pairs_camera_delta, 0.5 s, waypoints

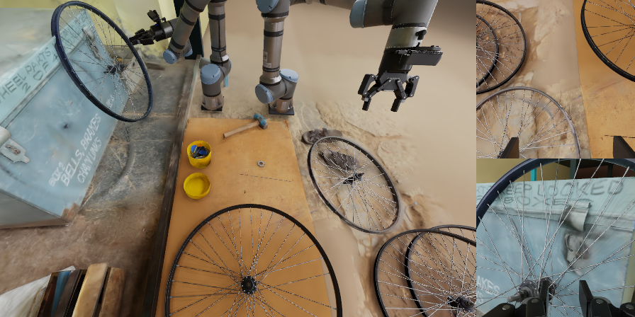R -557 -624 1003, -81 51 -29, -58 -69 42, 33. L 442 -148 593, -3 90 44, -100 -5 2, 88. Camera 831, 3 -58 -81

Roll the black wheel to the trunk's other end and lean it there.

R: position x=-9 y=-105 z=+135 rotation rx=+3.6 ry=+5.6 rz=+30.0 grip=-1 | L: position x=+0 y=+0 z=+0
